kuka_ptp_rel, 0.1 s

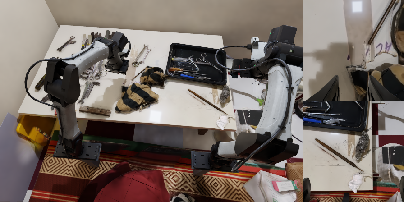R joints -13 78 99 -83 -6 -12, 282 -368 311, 48 -1 -88, 1 -100 2, 98. L joints -22 112 93 -56 0 -13, 399 162 106, 23 -9 -97, -15 -99 5, 34. Camera -183 -30 863, 49 2 -87, 8 -100 2

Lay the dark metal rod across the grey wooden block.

L: PTP_REL {A1 -0.42, A2 1.88, A3 2.42, A4 -0.19, A5 0.39, A6 3.70}
L: GRIP(28.4)
